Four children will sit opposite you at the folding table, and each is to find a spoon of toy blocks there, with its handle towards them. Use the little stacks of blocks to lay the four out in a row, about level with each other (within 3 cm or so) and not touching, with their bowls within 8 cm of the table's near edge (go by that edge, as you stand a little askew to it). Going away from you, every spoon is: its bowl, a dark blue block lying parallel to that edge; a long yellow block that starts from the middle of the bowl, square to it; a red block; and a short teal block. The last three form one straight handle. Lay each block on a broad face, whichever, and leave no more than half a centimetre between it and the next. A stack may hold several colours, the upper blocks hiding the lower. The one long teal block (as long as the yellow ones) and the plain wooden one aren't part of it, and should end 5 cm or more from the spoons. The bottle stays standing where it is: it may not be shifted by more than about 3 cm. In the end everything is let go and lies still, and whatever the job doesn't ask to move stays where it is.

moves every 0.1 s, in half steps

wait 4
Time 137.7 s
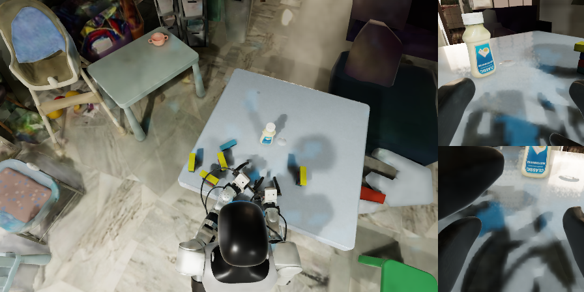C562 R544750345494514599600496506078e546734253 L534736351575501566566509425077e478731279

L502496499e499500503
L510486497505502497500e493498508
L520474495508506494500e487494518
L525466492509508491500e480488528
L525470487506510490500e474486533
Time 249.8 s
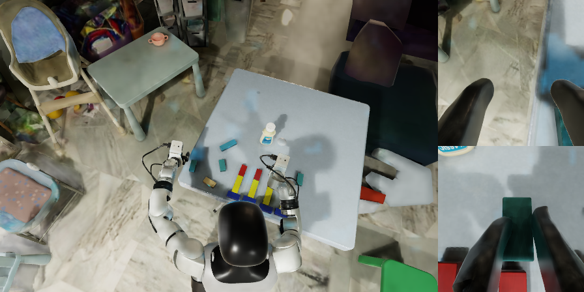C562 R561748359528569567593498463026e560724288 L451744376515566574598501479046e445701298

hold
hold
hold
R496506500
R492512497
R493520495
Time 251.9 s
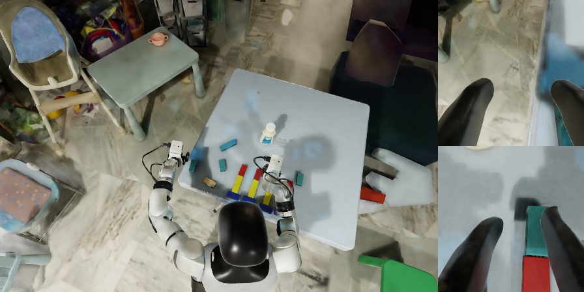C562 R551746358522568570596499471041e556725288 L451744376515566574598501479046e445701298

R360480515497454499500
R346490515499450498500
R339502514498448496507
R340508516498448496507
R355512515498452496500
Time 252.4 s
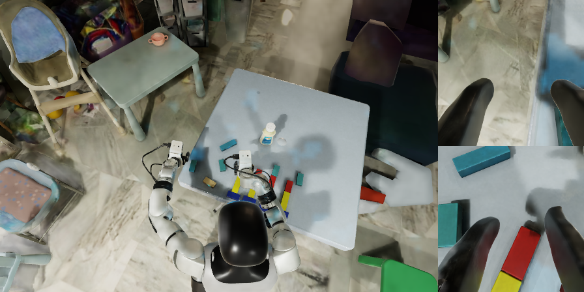C562 R516744363494568573600500508048e545721297 L451744376515566574598501479046e445701298

R369516512498458496500
R405516507498468496500
R433512505499478498500
R466506504501488497500
R480500501502494499500
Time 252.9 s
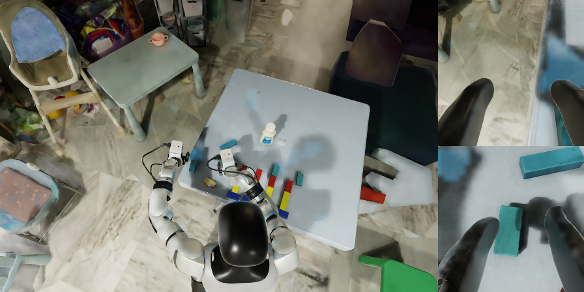C562 R499746364482570570596498526048e537716301 L451744376515566574598501479046e445701298

R489496501
R491494500
R491496500
R491494500
R493494499
R493494499
R491494500
R493494499
R493494499
R493494499
R493494499
R493494499
R493496499
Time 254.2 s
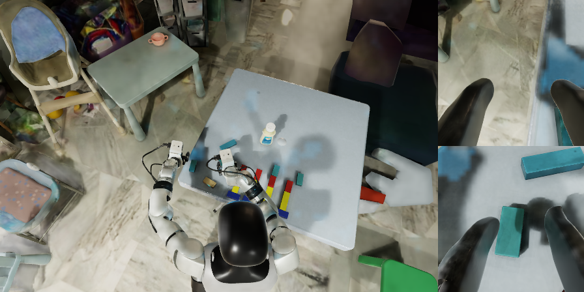C562 R499746364482569570596498527048e537716301 L451744376515566574598501479046e445701298

R494496501
R496498500
R496498500
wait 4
R498508501500504500500
R499518503500510500500
R500532504500518500500
R504542503499522498500
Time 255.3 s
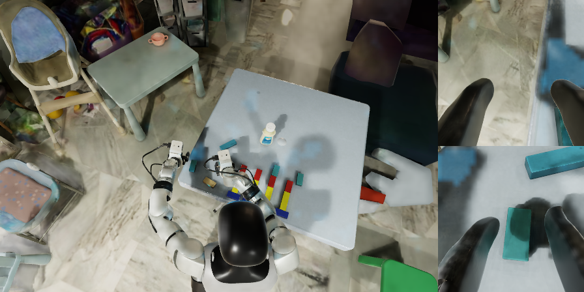C562 R497749365484569571598500522048e535716301 L451744376515566574598501479046e445701298

R507544501499520498500
R507538501501516497500
R507524501501508497460
R506514499499504498460
R505508497499500498467
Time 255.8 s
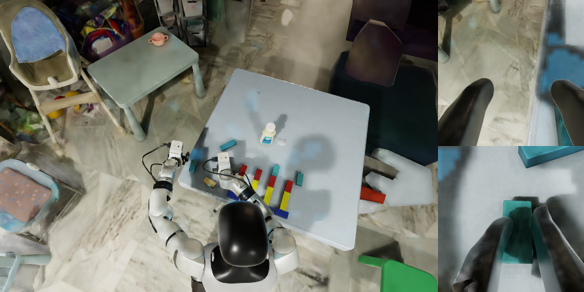C562 R497754365490568572599499514026e532717299 L451744376515566574598501479046e445701298

R505508497499500498475
R505508497499500498475
R505508497499500498475
R505508497
R505508497
R505508497
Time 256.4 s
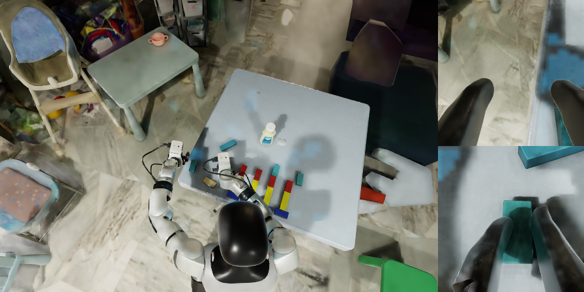C562 R497754365490568573599499514026e532717299 L451744376515566574598501479046e445701298

R503508496
R510494497497502499490
R514480497497504499490
R542466499497514499490
R564454503499524503490
R601456505501534502490
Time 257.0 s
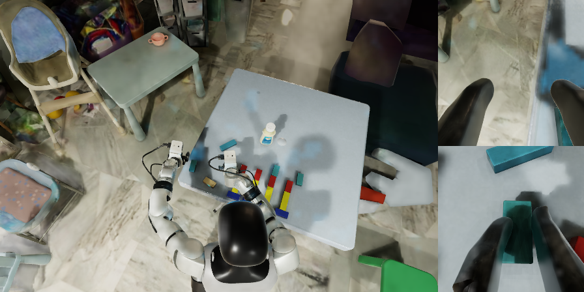C562 R508749365500569572600497503026e536718299 L451744376515566574598501479046e445701298

R621460504502540504490
R633470507502544504490
R633478507503544505490
R620494507502540504490
R606504507502536504490
